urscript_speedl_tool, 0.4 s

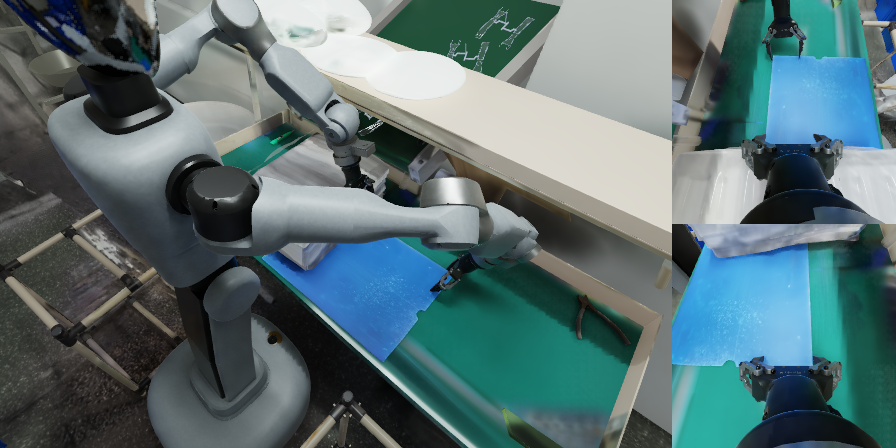R 323 907 586, -35 92 19, 64 9 77, 102. L 95 797 763, 27 94 -22, -63 0 -78, 102. Camera 912, 1 75 67, 100 -1 0

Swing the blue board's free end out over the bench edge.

speedl(in_tool([-0.001, -0.023, 0.004, -0.01, 0.00, -0.01]), a=5) # right
rq_move(0) # right
speedl(in_tool([0.000, 0.000, 0.000, 0.00, 0.00, 0.00]), a=5) # left
rq_move(0) # left
